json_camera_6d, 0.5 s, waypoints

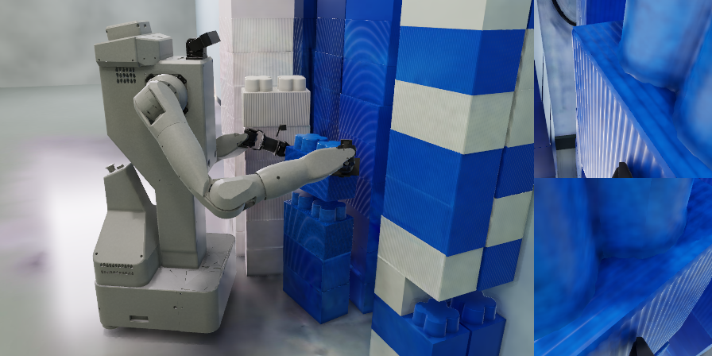R 295 -21 1785, 13 25 96, 99 6 -15, 0. L 121 -107 2032, 94 30 17, 11 20 -97, 0. Camera 1268, 0 -94 -34
{"right": {"position": [0.295, -0.021, 1.785], "rotation": [0.095, -0.966, 0.241, 0.987, 0.059, -0.151], "gripper": 0.000}, "left": {"position": [0.121, -0.107, 2.032], "rotation": [0.329, -0.931, -0.159, 0.109, 0.204, -0.973], "gripper": 0.000}}

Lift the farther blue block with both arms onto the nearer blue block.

{"right": {"position": [0.287, -0.027, 1.792], "rotation": [0.090, -0.972, 0.215, 0.991, 0.066, -0.119], "gripper": 0.000}, "left": {"position": [0.122, -0.104, 2.025], "rotation": [0.336, -0.929, -0.154, 0.079, 0.191, -0.978], "gripper": 0.000}}
